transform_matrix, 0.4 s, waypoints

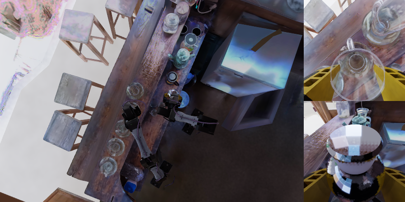R 246 -326 213, 31 -81 -50, -93 -37 1, 83. L 456 -63 241, 35 -20 -92, -50 -86 0, 75. Camera 321 -142 1590, 3 -5 -100, -85 -52 0
right matrix: 0.189 -0.930 0.314 0.246 -0.459 -0.367 -0.809 -0.326 0.868 0.008 -0.497 0.213; gripper: 0.083
left matrix: 0.791 -0.504 0.345 0.456 -0.464 -0.863 -0.199 -0.063 0.398 -0.003 -0.917 0.241; gripper: 0.075

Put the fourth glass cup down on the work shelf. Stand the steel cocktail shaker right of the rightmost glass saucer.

right matrix: 0.162 -0.934 0.319 0.250 -0.429 -0.357 -0.830 -0.328 0.889 -0.002 -0.458 0.222; gripper: 0.076
left matrix: 0.790 -0.506 0.346 0.455 -0.463 -0.863 -0.203 -0.062 0.401 0.000 -0.916 0.243; gripper: 0.069
